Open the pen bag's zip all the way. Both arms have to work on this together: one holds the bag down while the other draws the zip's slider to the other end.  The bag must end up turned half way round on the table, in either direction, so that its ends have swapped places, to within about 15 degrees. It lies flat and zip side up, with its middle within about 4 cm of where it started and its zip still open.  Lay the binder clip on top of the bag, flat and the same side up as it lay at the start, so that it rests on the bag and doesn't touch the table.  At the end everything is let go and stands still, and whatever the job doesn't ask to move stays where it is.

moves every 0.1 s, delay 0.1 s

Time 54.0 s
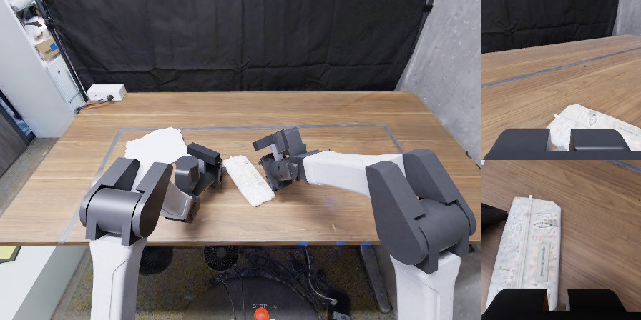C546 R526661370465574557584497555000 L490663393549520585587499450000

R461499475498489502500 L518504526498502502500
R462499479499489502500 L519504522499503501500
R464499485500490503500 L520504517499504501500
R478496490500494503500 L530505506498507501500
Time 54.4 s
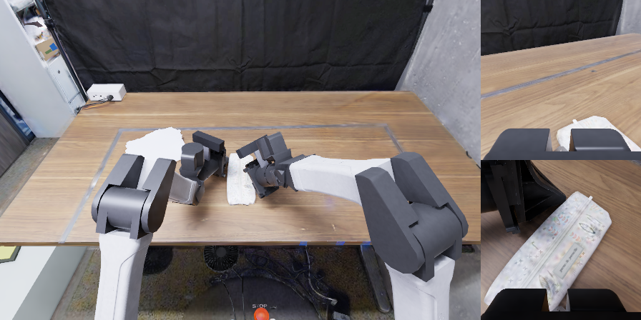C546 R515661364459574553578497563000 L492663405549522584587499450000

R489493495501497503500 L539504497499510500500
R504483495502500503500 L546503490499514500500
R514473492503501503500 L548506486498517500500
R524465488504503504500 L546507483498519500500
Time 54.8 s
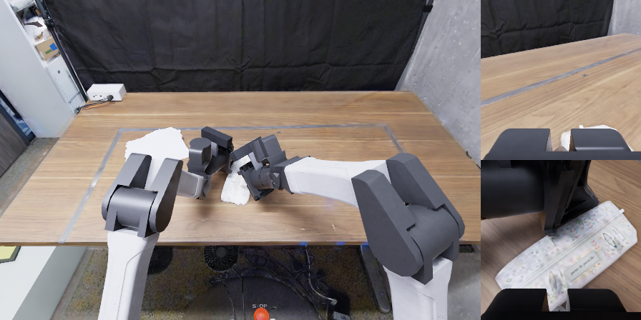C546 R512660362458574552576498565000 L500662407555522580583500444000

R532459485505504504500 L542507482498520501500
R529465487505504504500 L533506484498517501500
R531473485500503503522 L532505483499517500500
R534482482496503503522 L532506481499519500500
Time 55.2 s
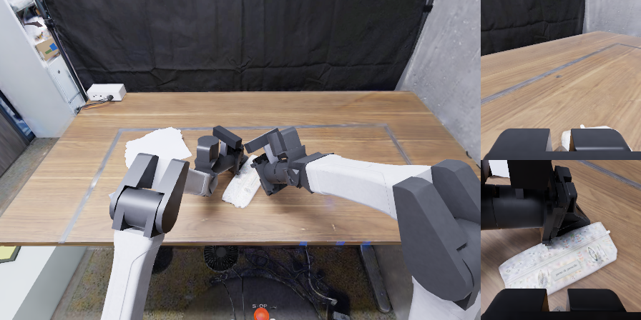C546 R520649361458570558579497561002 L510662404567522570572499431000

R535485481494502503518 L532506480499518500500
R536484482495502504523 L532505479499519500500
R535482481495501504523 L532505477499520501500
R536483480495501504513 L531505477499520501500
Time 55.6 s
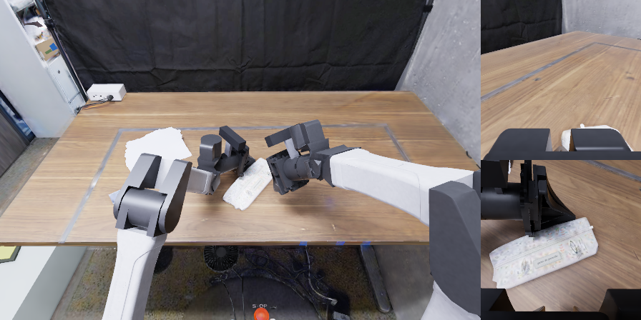C546 R532646357461574555583502555042 L517663401578522559561499421000

R538483480496501504522 L531504475499520500500
R538485480496501505523 L530505474500521500500
R537486479495500504513 L529504474500521500500
R536487480495500504500 L528504473500521500500
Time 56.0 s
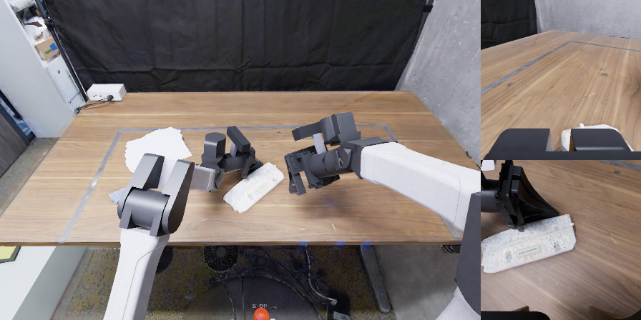C546 R546641354463577552587509549073 L523663396587523544546499411000

R536485481496500504500 L527504472500521500500
R535481486498500505500 L526503471500521500500
R533476489500500504500 L523503473500519500500
R531473493502499504500 L522503474501518499500
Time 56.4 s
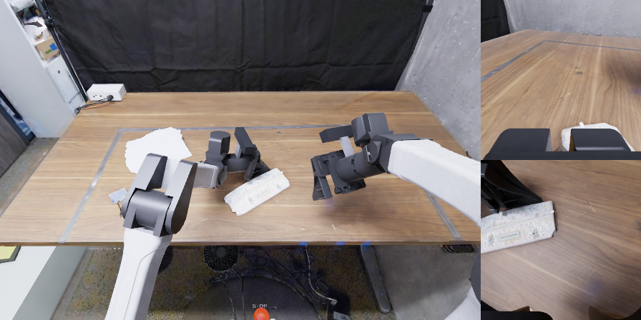C546 R561641347464582543589517542072 L529663389593524528529498404000

R518474498505497503500 L517501481501513499500
R507478502507496502500 L513500486500509499500
R498482502507496502500 L510492493500505500500
R496484500506496502500 L509484497499504500500
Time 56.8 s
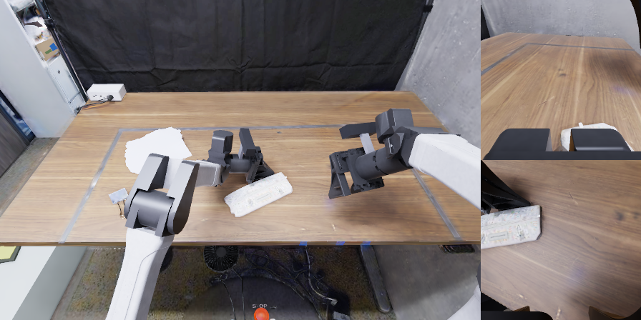C546 R568638346463583543589520540072 L532663386596523518519498402000

R496485500505497501500 L508471499
R497485500505497501500 L508459500502503499500
R498487500505498501500 L493458497500495500514
R498492501503499501500 L479456495499488501508
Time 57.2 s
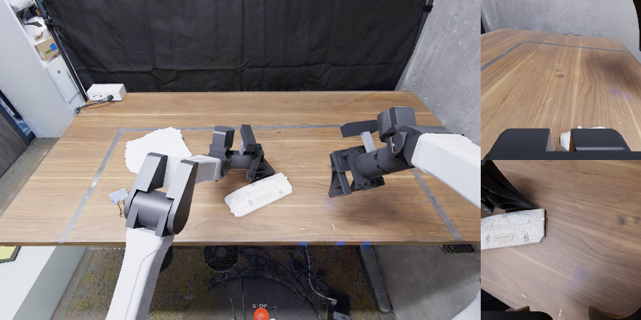C546 R568636346461581544588519543072 L532661385596525515517494402000

R499497500 L468457493496482503513
L459463495494478504500
L465476499494481503507
L464483497493480503506
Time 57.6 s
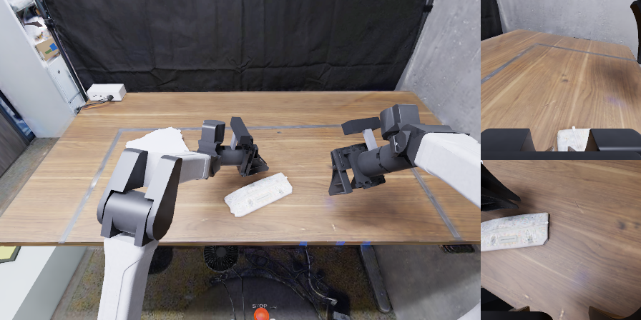C546 R567634346460580546588519544072 L523650383592528527530492405016

L462487493491479504507
L469487492492482503500
L465481495493480503507
L461481493492479503507
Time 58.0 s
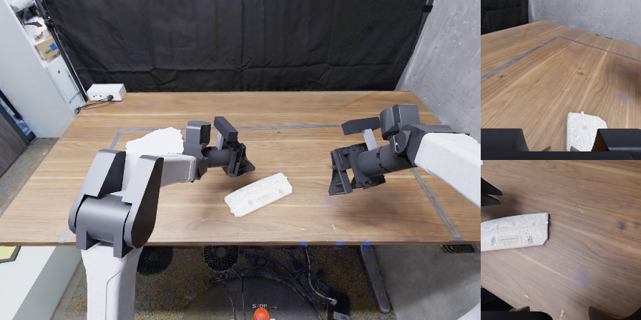C546 R567634346460580546588519544072 L512649382585533540547486413024

L467485492493482503500
L464486493493480503507
L461488491492479504507
L467491490492482503505
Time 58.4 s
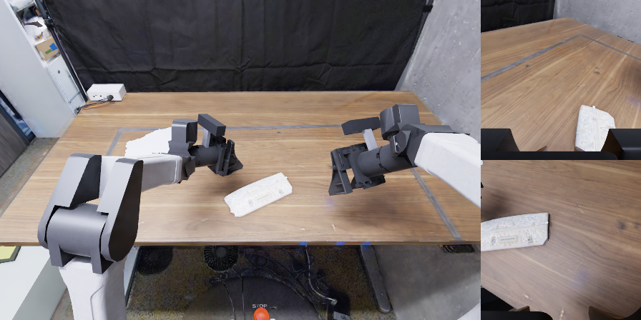C546 R567634346460580546588519544072 L501646380576539552562482423035

L463489492493480503507
L459490490492479503507
L466492489493482503500
L462492491493481503507
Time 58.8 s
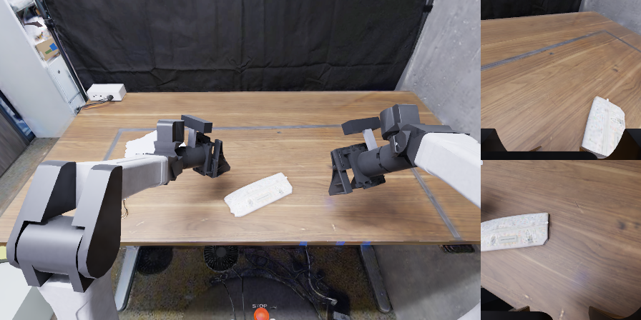C546 R567634346460580546588519544072 L490645378564546561575479437045

L460493488492479504507
L466495488493482503505
L463494489494480503507
L460495487492479503507
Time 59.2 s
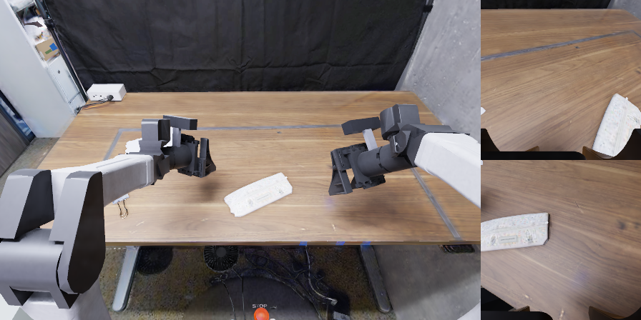C546 R567634346460580546588519544072 L478644376552553567585478452054

L466497487493482503505
L462496488493480503508
L460497486492479504508
L466498486493482503500
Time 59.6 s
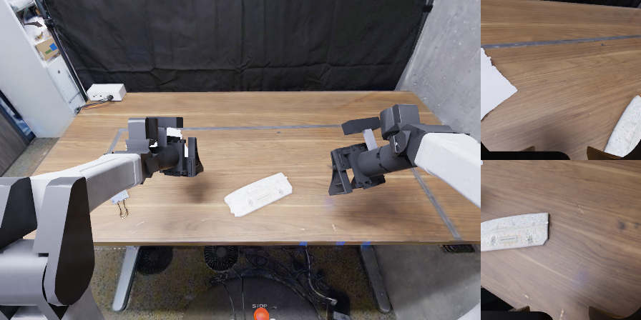C546 R567634346460580546588519544072 L468644374540559570592477467063

L462497488494480504505
L460498487493479504505
L466497488495482503500
L462495489495481504500
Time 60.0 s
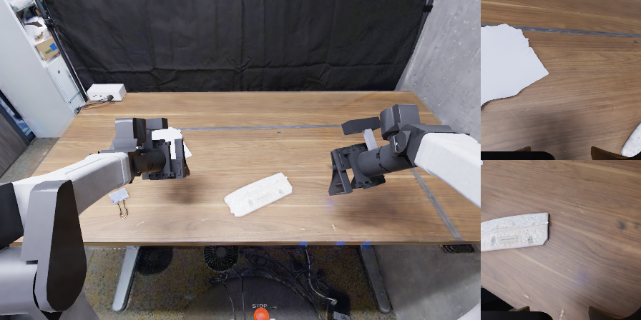C546 R567634346460580546588519544072 L455646370523568570597479489073

L460495488494479504500
L467493490496482504500
L463490494497481504500
L460490494496479505500
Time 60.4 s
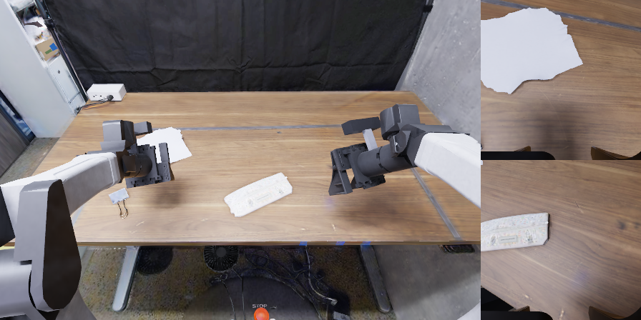C546 R567634346460580546588519544072 L445649366510574567598481505073

L466489496498482504500
L463492496498480505500
L461497493495480505500
L466498494495482504500
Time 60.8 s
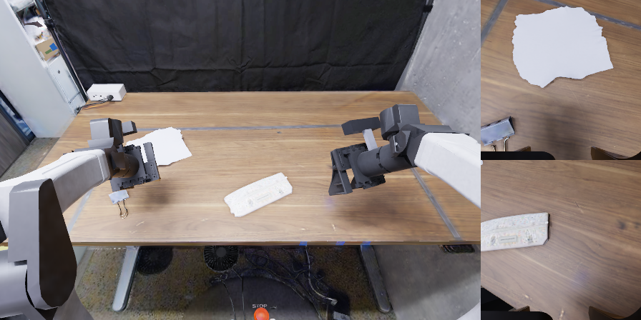C546 R567634346460580545588519544072 L433649363496578562596486524073

L467501496496482504500
L471505494495484503500
L474507493494485503500
L476505494495486503500
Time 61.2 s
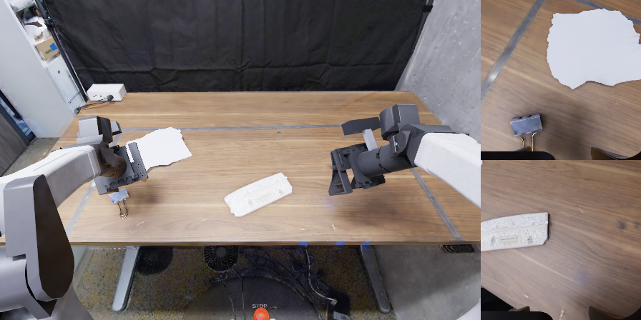C546 R567634346460580545588519544072 L423650361484581557591491539073

L482502496497489503500
L485501497498491502500
L487501497498492502500
L487502497497492502500
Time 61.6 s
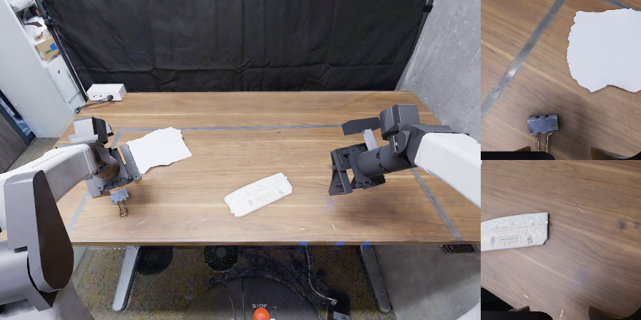C546 R567634346460580545588519544072 L418651360478582553588494547073

L488502496497492502500
L488502497497492501500
L488501496498492501500
L490501497498493501500
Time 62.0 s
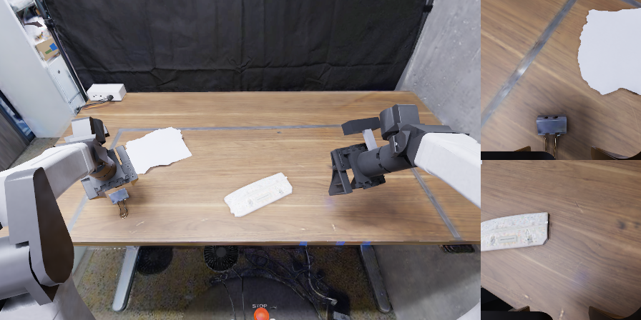C546 R567634346460580545588519544072 L415652359474583549585496552073

L494500498499495501500
L496500499499496501500
L497499499499497501500
L498499499
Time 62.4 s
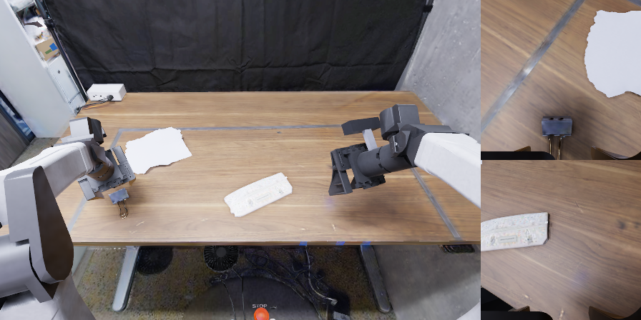C546 R567634346460580545588519544072 L413652359473584548584497554073

L498499498
hold
hold
hold
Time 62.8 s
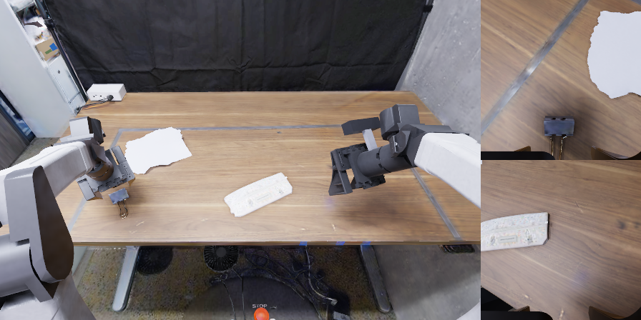C546 R567634346460580545588519544072 L413652358471584546583498556073

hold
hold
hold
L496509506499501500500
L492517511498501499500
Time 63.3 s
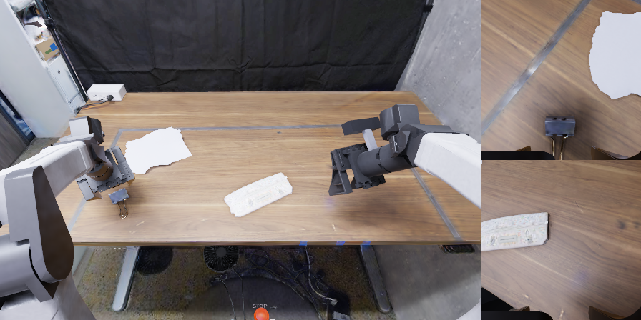C546 R567634346460580545588519544072 L413652358471584546582498557073

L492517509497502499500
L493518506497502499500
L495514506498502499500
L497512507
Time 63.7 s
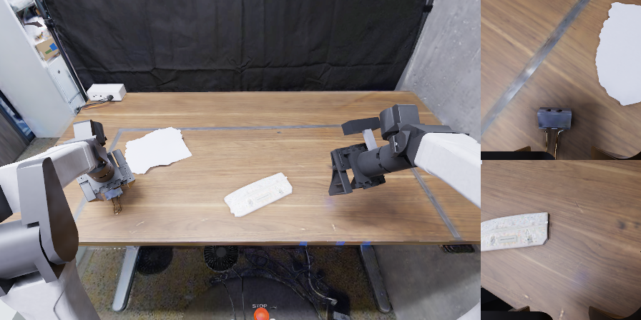C546 R567634346460580545588519544072 L410658360471586542582499557073

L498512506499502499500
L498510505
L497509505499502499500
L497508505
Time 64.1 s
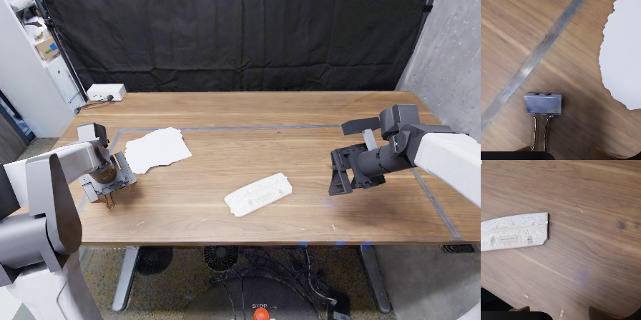C546 R567634346460580545588519544072 L410662362472587540582500557073

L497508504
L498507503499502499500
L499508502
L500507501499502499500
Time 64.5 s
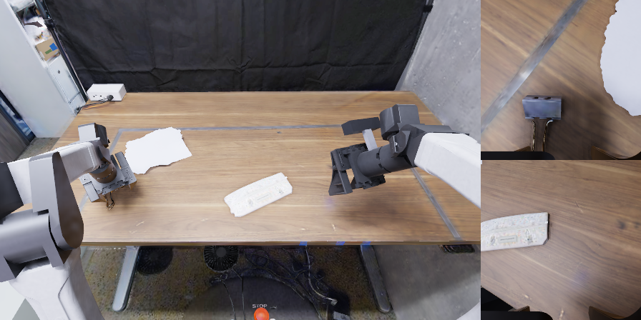C546 R567634346460580545588519544072 L409663363472587540582500557073

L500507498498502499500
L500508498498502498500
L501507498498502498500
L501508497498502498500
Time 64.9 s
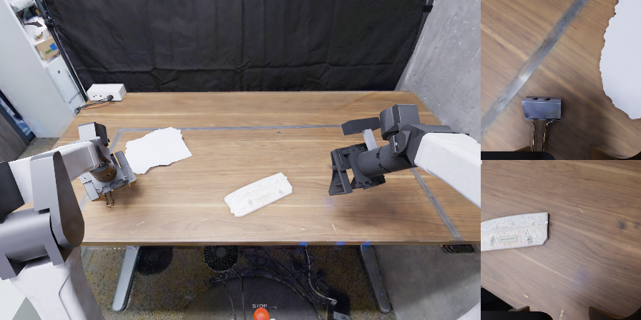C546 R567634346460580545588519544072 L409663364471587540582500557073

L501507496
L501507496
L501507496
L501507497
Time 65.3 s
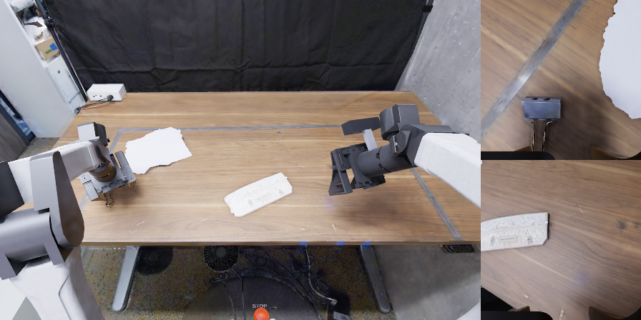C546 R567634346460580545588519544072 L408663364472587541583500556073

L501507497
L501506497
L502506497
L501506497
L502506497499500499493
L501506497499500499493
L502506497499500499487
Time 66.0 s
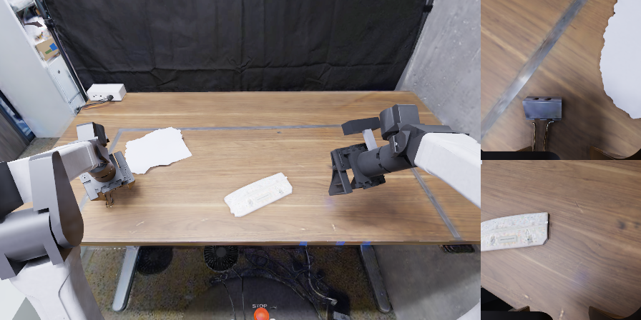C546 R567634346460580545588519544072 L408663364472587541583500556066

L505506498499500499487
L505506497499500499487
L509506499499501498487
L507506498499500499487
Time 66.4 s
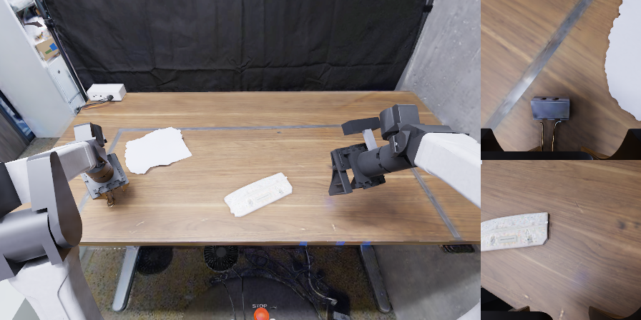C546 R567634346460580545588519544072 L406663363471587540583501556044

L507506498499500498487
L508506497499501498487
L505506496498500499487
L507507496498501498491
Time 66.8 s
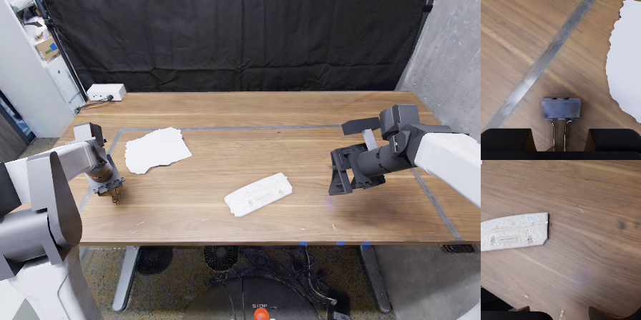C546 R567634346460580545588519544072 L406663364471587541582501557015

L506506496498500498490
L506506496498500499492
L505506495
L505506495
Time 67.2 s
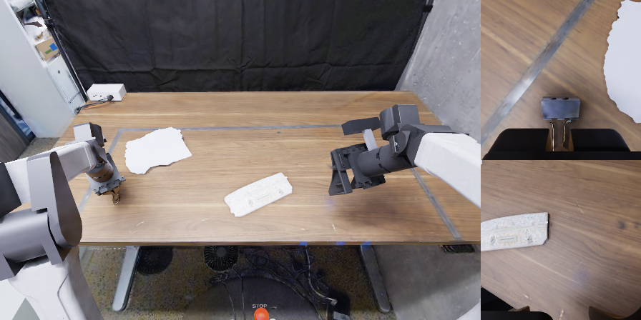C546 R567634346460580545588519544072 L407663364472587541582500557000

L505506495
L505501495499501500500
L505496495
L504484495502501501500
L504471496505501502500
L518467497505505502500
L530462501505510503500
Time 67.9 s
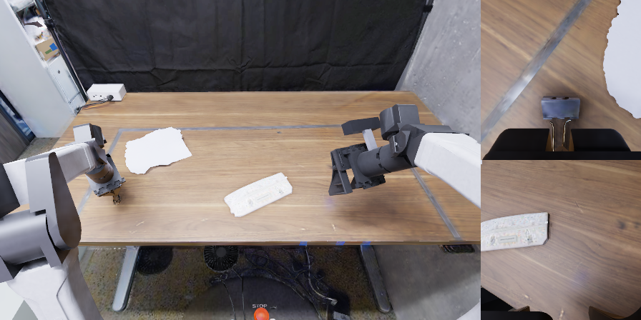C546 R567634346460580545588519544072 L407663363473587541582499557000

L535459506506512503500
L538456510508514504500
L536452511509515504500
L535448511510516505500
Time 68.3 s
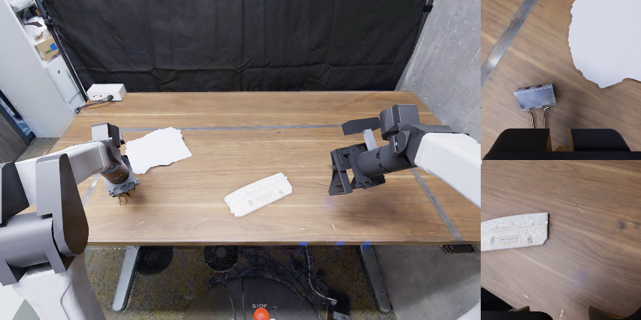C546 R567634346460580545588519544072 L421663361481589540589498546000

L526449512511513505500
L527451512511513505500
L530454511510513505500
L536454511510515505500
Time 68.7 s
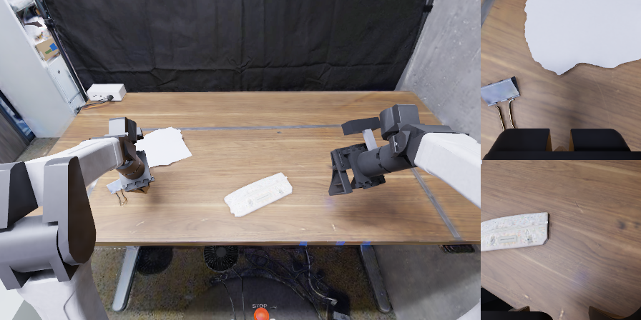C546 R567634346460580545588519544072 L433659362487589543594498533000

L530453512511513504500
L529452514512513504500
L530451515513513504500
L537450516513515504500
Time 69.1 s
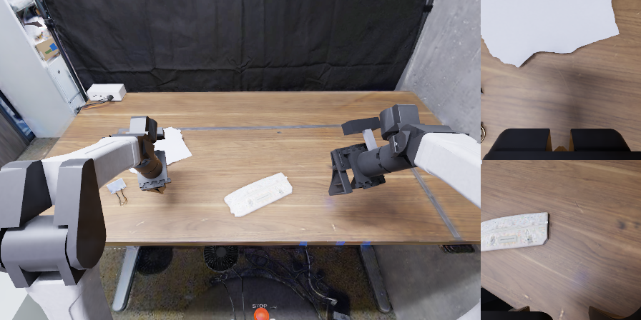C546 R567634346460580545588519544072 L445659362493590542598498520000

L531450517514513503500
L531449520514513502500
L532448522515513502500
L539449524515515502500
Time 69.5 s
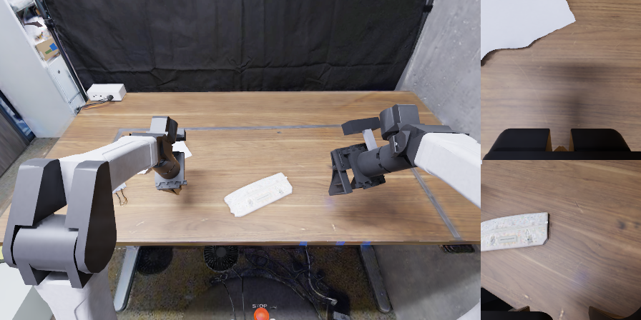C546 R567634346460580545588519544072 L457658361499591542600498506000

L534453521514513501500
L534459520513513501500
L534464519512513501500
L541467519511515502500
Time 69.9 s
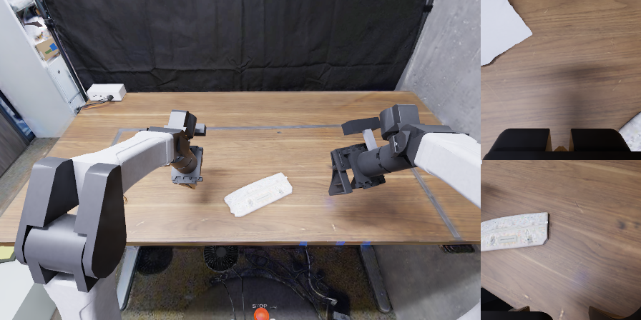C546 R567634346460580545588519544072 L469654363506589545600497492000

L535469518510513501500
L535472517510513501500
L535472518510513501500
L542473518511515501500
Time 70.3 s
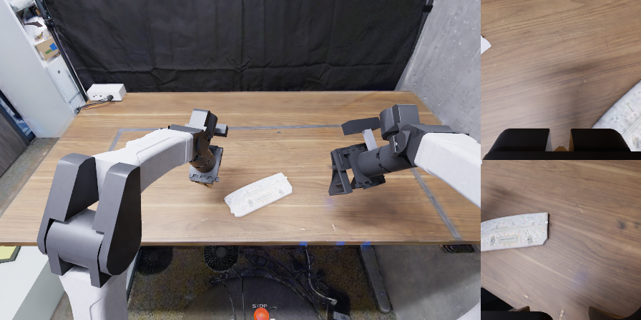C546 R567634346460580545588519544072 L480655364512589544598497479000

L536471517511513500500
L537472517510513500500
L538472520511513499500
L543474520511515499500
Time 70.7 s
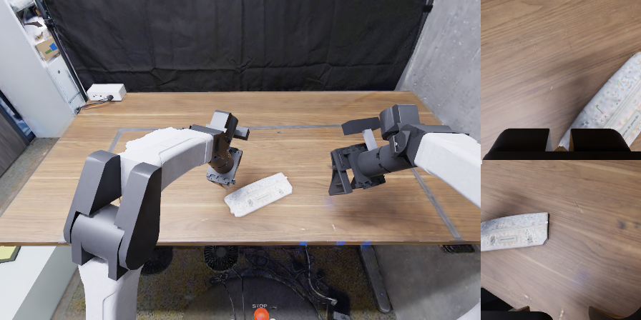C546 R567634346460580545588519544072 L493657365518589541593497465000

L537474517510513499500
L538474517510514499500
L537474518510513499500
L538474518511513498500
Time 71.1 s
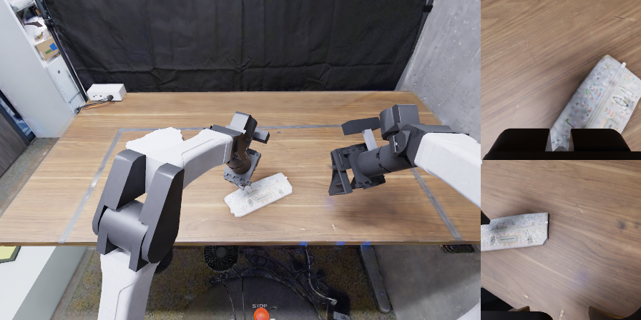C546 R567634346460580545588519544072 L503659366524589538588496453000

L536474516511512498500
L527472516510510498500
L522471517510508499500
L519470518511507498500
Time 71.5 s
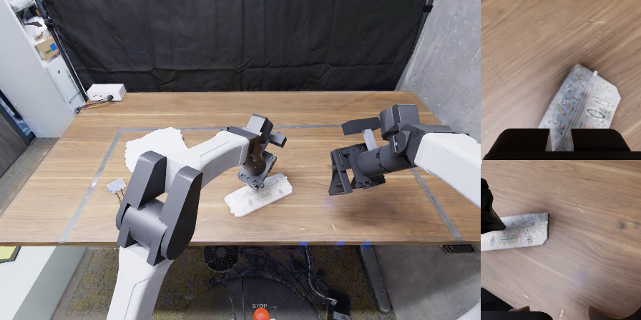C546 R567634346460580545588519544072 L514661366529589535582496443000

L519470517511506498500
L518470516511506498500
L518469516510505498500
L517470515510505498500
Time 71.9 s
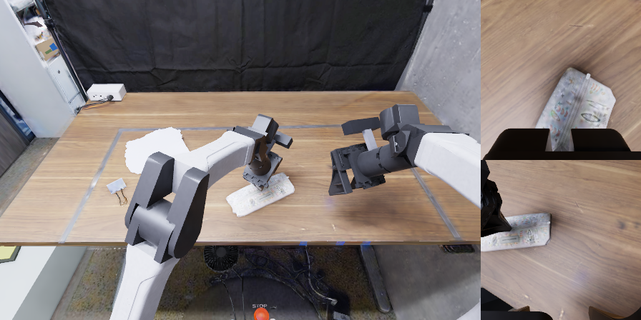C546 R567634346460580545588519544072 L518662367530589534579496439000

L517471516510505498500
L516471515510505498500
L514470515510504498500
L510470514510503498500
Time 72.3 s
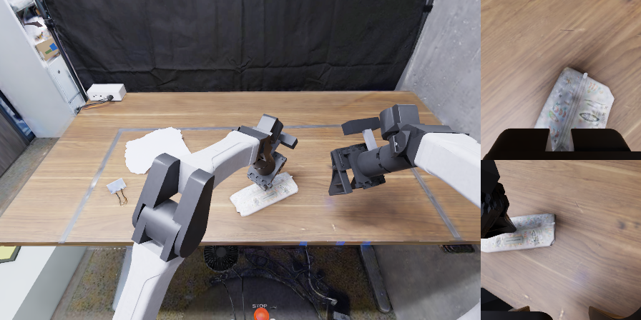C546 R567634346460580545588519544072 L521663368532589533577496436000

L508470514509502498500
L508470514509502498500
L508470514509502498500
L508469514510502498500
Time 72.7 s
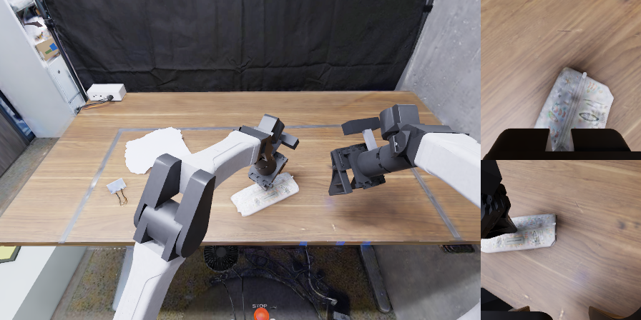C546 R567634346460580545588519544072 L521662368532589533576496435000

L506472513509501498500
L503478509507500499500
L501481507506499499500
L500483506505499499500
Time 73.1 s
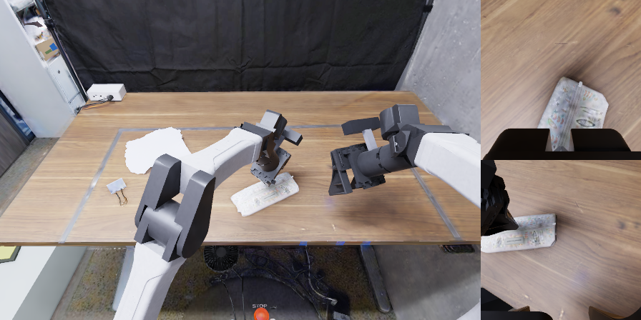C546 R567634346460580545588519544072 L523659370534587535575498433000

L500485504504499499500
L500486503503500499500
L501489502
L501494501
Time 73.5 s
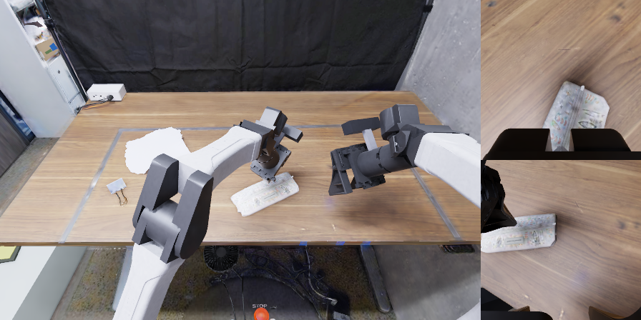C546 R567634346460580545588519544072 L523656371534586539575500434000

hold
L500502499
L499502499
L500502499
L500502499
L500502499
L500502499
L500502499
L500502499
L500502499
L486498499499495500508
L473495499499490499508
